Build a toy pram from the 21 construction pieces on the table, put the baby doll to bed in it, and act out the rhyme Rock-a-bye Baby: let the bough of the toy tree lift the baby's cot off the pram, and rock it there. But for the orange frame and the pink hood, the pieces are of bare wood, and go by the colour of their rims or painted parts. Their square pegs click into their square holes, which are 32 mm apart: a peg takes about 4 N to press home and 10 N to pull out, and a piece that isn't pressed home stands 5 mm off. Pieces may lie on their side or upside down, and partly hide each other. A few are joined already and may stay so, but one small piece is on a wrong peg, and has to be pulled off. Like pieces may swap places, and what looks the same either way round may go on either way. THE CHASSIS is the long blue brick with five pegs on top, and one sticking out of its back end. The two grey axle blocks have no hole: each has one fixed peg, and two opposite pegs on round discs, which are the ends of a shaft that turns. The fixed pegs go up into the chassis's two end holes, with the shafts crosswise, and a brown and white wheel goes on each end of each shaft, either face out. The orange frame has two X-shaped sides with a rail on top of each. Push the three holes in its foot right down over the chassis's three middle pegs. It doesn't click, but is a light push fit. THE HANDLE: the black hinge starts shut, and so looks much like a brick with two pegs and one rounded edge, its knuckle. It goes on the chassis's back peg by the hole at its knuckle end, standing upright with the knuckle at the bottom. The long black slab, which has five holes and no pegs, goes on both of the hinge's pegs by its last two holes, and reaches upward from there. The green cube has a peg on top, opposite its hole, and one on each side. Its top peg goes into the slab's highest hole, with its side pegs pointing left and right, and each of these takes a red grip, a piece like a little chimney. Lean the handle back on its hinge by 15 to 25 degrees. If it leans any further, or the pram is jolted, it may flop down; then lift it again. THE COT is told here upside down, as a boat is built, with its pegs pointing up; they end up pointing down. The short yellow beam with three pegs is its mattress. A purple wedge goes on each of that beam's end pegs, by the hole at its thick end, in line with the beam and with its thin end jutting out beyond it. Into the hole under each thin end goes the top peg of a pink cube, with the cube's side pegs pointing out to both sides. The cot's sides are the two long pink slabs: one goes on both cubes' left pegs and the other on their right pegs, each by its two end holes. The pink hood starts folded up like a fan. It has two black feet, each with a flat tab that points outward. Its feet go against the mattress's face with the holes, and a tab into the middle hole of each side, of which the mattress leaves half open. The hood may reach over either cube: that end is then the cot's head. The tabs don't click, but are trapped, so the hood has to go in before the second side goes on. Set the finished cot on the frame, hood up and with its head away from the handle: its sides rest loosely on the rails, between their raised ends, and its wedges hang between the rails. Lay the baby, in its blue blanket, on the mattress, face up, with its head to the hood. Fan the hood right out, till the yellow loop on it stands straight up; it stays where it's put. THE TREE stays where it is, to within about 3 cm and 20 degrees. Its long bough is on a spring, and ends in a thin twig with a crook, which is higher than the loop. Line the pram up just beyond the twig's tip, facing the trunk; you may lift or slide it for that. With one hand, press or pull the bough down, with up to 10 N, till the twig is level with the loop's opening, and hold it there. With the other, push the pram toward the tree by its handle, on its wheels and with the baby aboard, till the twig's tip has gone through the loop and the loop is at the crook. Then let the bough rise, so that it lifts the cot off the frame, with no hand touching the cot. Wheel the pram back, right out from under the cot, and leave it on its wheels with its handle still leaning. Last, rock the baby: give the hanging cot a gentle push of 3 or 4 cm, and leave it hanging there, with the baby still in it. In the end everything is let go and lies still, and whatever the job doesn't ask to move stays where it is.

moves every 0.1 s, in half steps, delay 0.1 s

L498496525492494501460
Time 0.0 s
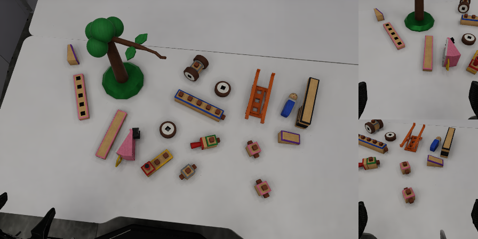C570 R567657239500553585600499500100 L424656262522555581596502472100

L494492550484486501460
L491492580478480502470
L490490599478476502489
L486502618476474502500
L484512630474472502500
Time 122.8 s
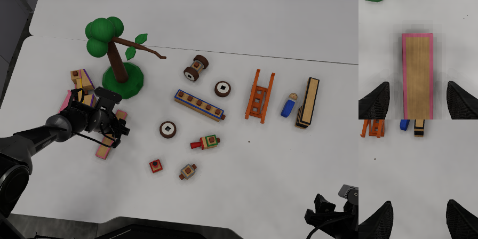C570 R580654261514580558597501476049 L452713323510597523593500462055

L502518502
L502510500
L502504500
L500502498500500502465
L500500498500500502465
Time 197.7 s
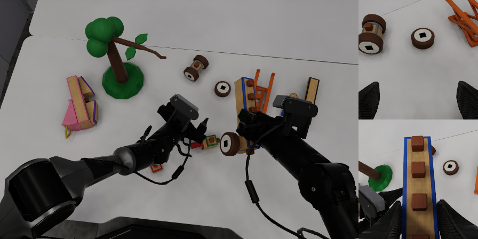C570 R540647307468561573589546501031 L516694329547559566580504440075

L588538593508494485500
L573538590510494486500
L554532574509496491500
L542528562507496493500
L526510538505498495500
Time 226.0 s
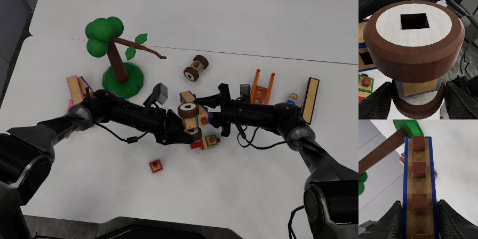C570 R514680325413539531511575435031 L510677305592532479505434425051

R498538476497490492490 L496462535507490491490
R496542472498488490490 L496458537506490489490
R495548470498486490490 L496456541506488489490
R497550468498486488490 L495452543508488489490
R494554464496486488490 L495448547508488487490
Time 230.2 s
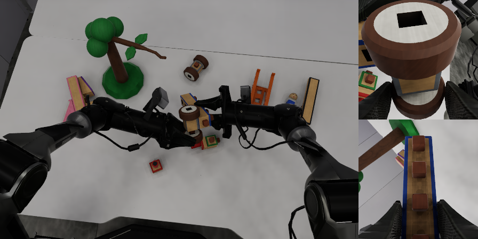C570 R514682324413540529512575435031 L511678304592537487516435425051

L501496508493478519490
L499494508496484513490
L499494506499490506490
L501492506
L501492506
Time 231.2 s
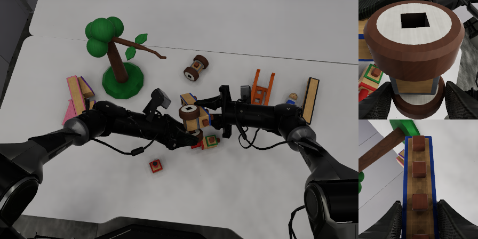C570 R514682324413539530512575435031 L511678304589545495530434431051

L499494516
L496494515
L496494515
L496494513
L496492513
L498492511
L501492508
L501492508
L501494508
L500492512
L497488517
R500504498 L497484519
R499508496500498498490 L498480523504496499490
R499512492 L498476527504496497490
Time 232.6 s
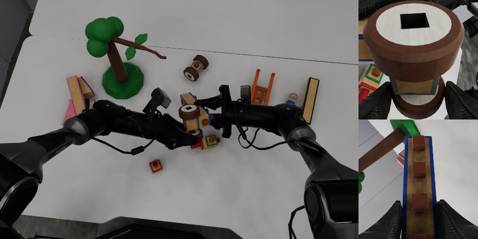C570 R514681324413539530511575435031 L511678304589545495530434431051

R496518490499496496490 L497472529505494495490
R496520486497496494490 L497468533507494495490
R495524485497494494490 L497464535507492495490
R495528483497492494490 L496462539507492493490
R495532479497492492490 L496456541509492492490
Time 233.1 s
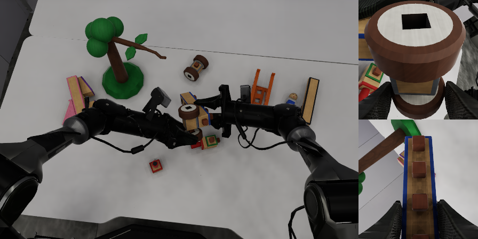C570 R514681325413539530511575435031 L510678305589546495530434432051

R494536477497492492490 L497452545511490490490
R496540474495490493490 L497450547511490490490
R496544472494490491490 L496446551511488490490
R495546470494488491490 L497442555512488488490
R495550468494488489490 L495438558512486488490
R495554466496486488490 L495434559512486488490
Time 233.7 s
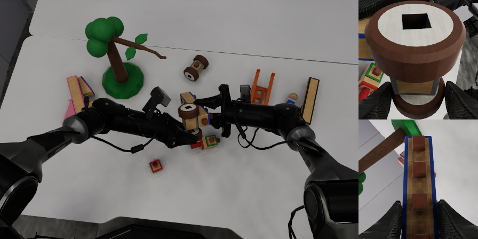C570 R514681325413539530511575435031 L510677305589546495530434432051

R494558462496486486490 L496432563514486488490
R494564461496484486490 L494428566516484485490
R493568459495482485490 L495424570516482485490
R493570457495482485490 L495420572516482483490
R492576453495480483490 L494416576518480483490
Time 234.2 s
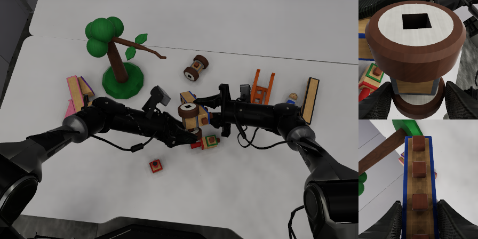C570 R514681325413539531510575435031 L510677305589546494530433432051

R500500500500500500490 L500500500500500500490
L500500500
R499510494 L499490508
R499512492 L499490508
R501510494 L502500500506510487490
R505506493 L503508493510522474490
R505506493 L504514487513528470490
R505506495 L503518483511530470490
R504504497 L502514488507520481490
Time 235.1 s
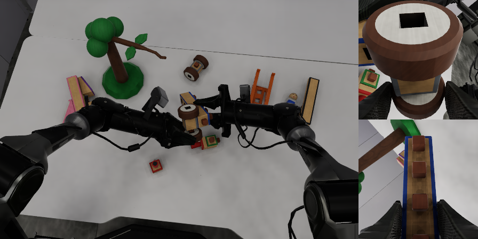C570 R514681324413540530513575435031 L510678304592536488516435426051

L501508492502514489490
R504498501 L501508494499508496490
R505498503 L501506496498506498490
R504498501 L501506496
R504498501 L501508496
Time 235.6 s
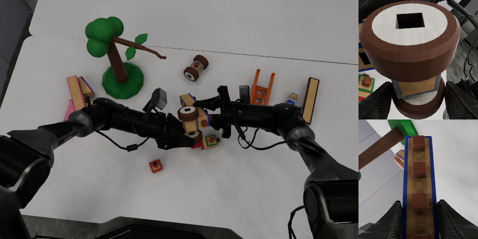C570 R514682324413541529514575435031 L511678304594531484508436424051

L501508496
L499506496
L498506498
R500496502 L498506498
R500496502 L498506498
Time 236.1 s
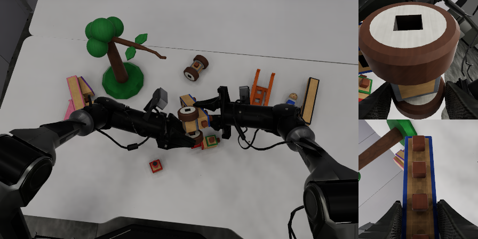C570 R514682324413541529513574434031 L511678303594530482506435424051

L500506498
L500506498
L500506498
R500496502 L500504498
L500504498
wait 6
L501504494
L502508489
L500508490495496507490
L498506490490492514490
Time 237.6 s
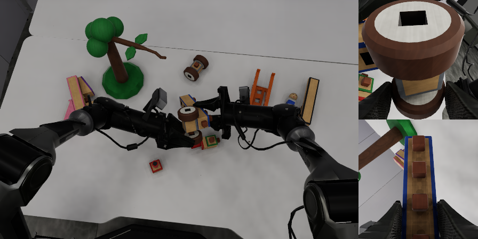C570 R514682323413541528513574434031 L510679303594530482506435424051

L498500498490492514490
L496490503493494507490
L498488502
L500486500
L500486502
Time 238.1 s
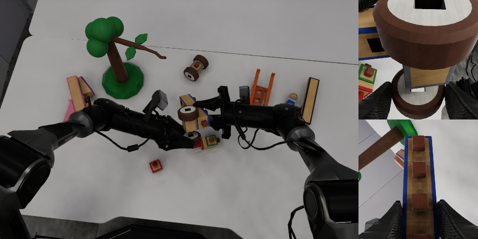C570 R514682324413540529513574434031 L510681303592535484513432428051

L500486502
L500488502
L500488502
L500490502
L500492500
hold
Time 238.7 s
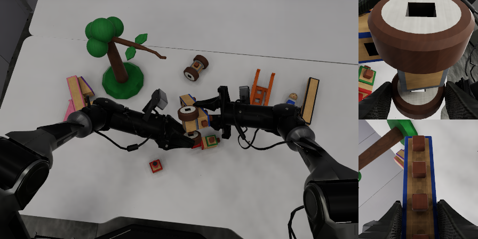C570 R514682324413540529513574434031 L510680303592535484513433427051

hold
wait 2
L500500502
L501498504498502502490
L501498504
hold
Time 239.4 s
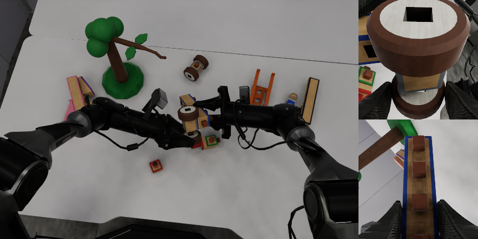C570 R514682324413540529513574434031 L510679303592535484513432428051

hold
hold
hold
hold
hold
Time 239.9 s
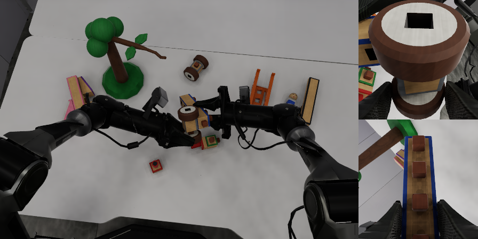C570 R514682324413540529513574434031 L510679304592536484513432428051

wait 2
L500498500
L501496504502500498490
L501494506
L499492506
R497504496 L499490508
R497508494500498498490 L500488510500498498490
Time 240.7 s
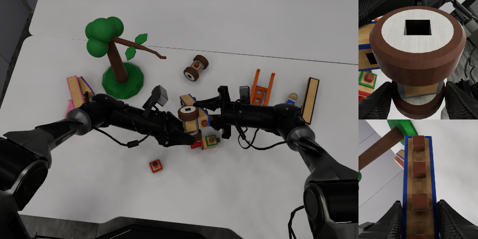C570 R514682324413540529513574434031 L510678305592535484513433427051

R496512490 L500486512
R496516488499496496490 L500484514502496498490
R494520485499494496490 L500480514503496495490
R493524483499492494490 L499478518503494495490
R493528481499492494490 L499474520503494493490
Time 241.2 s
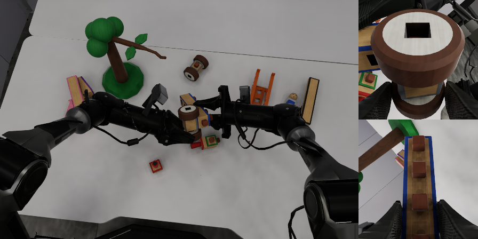C570 R514682324413540529512574434031 L510677305592536484513433427051

R493532479499492492490 L500470524503492493490
R494534477499490492490 L498466527505492493490
R496540474499490492490 L499464531505492493490
R496542472496490490490 L499460533507490491490
R495546470496488490490 L497458535507490491490
R493548469496488488490 L498456537507488491490
R493550467496488488490 L498454539506488489490
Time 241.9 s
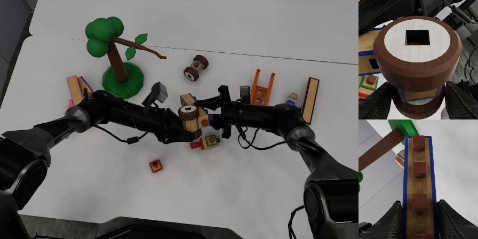C570 R514682324413540529512574434031 L510676306592535484513433427051

R492556465496486488490 L496450541508488489490
R492560463496486486490 L497444545510486488490
R492564461496484486490 L496440549510484486490
R491568457494482485490 L496438553510484486490
R491572455494482485490 L497434555512482484490
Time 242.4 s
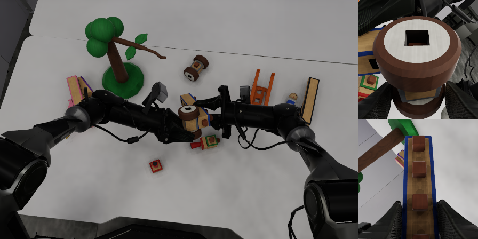C570 R514682324413540529512574434031 L510676306592536484513434426051

R490574453495482485490 L495430559512482484490
R490574453495480485490 L495432558512482484490
R492574453495480485490 L497432557512482484490
R490574451495480483490 L497432555512482484490
R500500500500500500490 L500500500500500500490
hold
R499508496 L501492506
R497510492 L501490508
R495510493 L501490508502498498520
R497510492 L501490508502498498520
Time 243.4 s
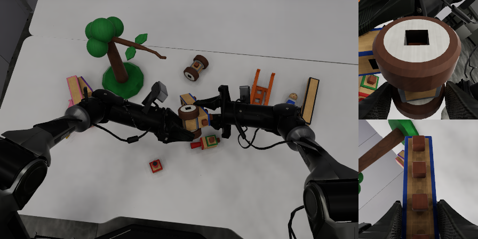C570 R514682324413540529512574434031 L510676306592536484513433426054

R497508494 L501492506502498498514
R499504496 L500496502
hold
hold
hold
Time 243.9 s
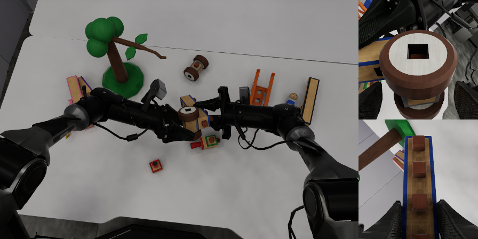C570 R514683324413541528513573433031 L509675308592535485513434426070

R514486512493512505490 L478490502
R530474524485524508490 L456482505
R546460535476538514490 L440484508499500504500
R560446545473548519490 L434496506498500511500
R575436553469556523490 L447544511497494533500
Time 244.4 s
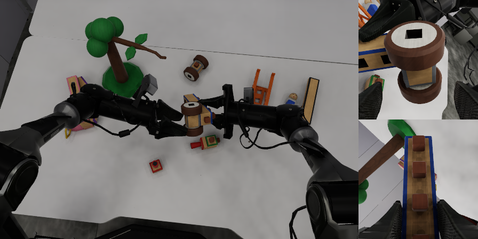C570 R517681326415540534503568427031 L504672310593535487514435425070

R585432553468562527490 L458586517496488551500
R601434559477560520490 L462618539503478568500
R611438563487558510490 L459628559512470575500
R601460561507536483490 L455616588526462573500
R588476559524518462490 L452606607533456568500
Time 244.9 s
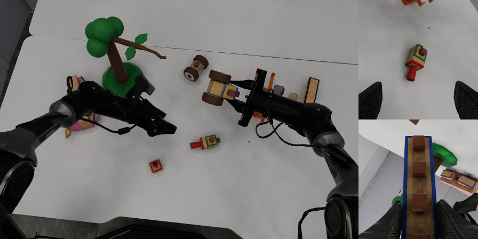C570 R534671336427539557468554422031 L495687317576565499544447428070

R565492550536496444490 L457582626546454558500
R551506542540484435490 L463562638556454548500
R539516538540476431490 L488536638566460530500
R532522537539472429490 L510518638574466517500
R528524538540470431490 L540498613573478500500
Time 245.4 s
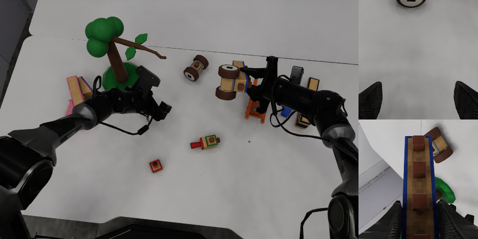C570 R544671344440550562498577436031 L488701340545580541576490436070

R526522538540468431490 L563484591569488489500
R524518539540466433490 L580474556557502477500
R520514539540464433490 L590470532550512472500
R517512542540462433490 L589470510538518470500
R515510544540460433490 L587470498532518471500
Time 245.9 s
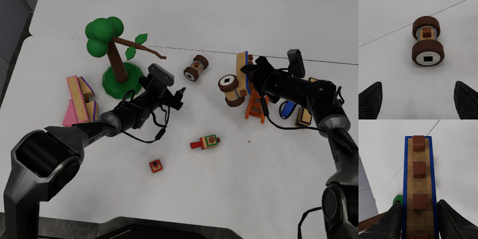C570 R548678349448560561548580463031 L500700354547554569580507440070

R513508544540458435490 L560478494521514478500
R511506545539456437490 L538484496514510488500
R503504544539452439490 L520490499507506493500
R495504545537450441490 L512494500505504495500
R482506541538446445490 L512496500505502495500
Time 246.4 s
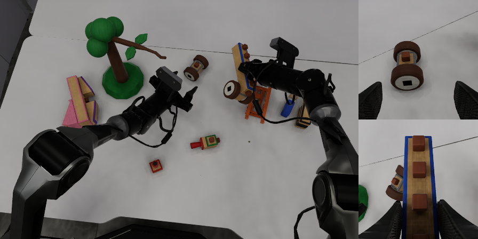C570 R549682356454566560583556502031 L508697354556543571577506436070

R471506537534442448490 L510496500506502497500
R458508529533436452490 L508496501
R449510524532434456490 L508498499
R444512515530432461490 L504498499
R441514509529432463490
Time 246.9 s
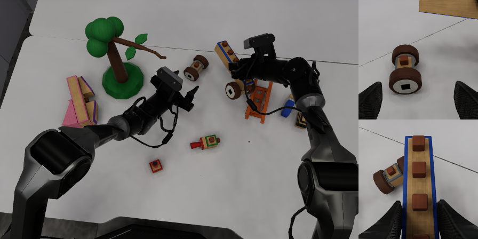C570 R542687361450569552584524549031 L509697354557541572577505436070

R446516505526440470490
R452516502522446474490
R462520502518464483490
R470526505512478488490
R483514507509492494490
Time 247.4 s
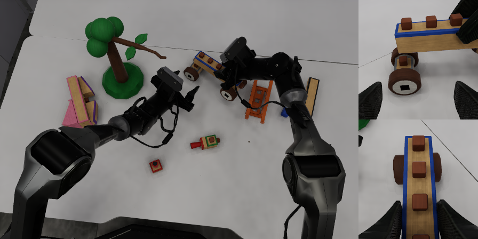C570 R532694360444573540561504579031 L509696354557540572577506436070

R494500511508498497490
R500488514508502499490
R503484516508504499490
R503484516508504499490
R503484516508504501490
